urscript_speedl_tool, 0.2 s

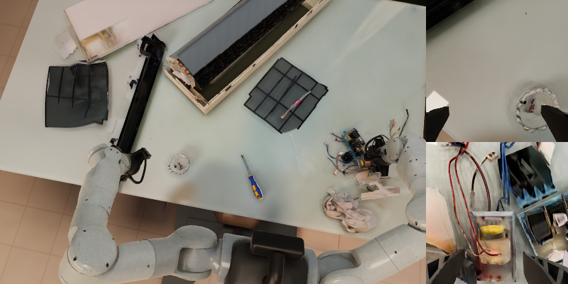R 647 1249 243, 0 100 0, -4 0 100, 49. L -276 1146 209, 19 97 17, 72 -26 64, 79. Camera 1306, 0 97 25, 100 0 0

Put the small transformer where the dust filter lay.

speedl(in_tool([0.000, 0.001, 0.086, -0.01, 0.01, 0.00]), a=5) # right
rq_move(92) # right
speedl(in_tool([0.000, 0.000, 0.000, 0.00, 0.00, 0.00]), a=5) # left
rq_move(0) # left
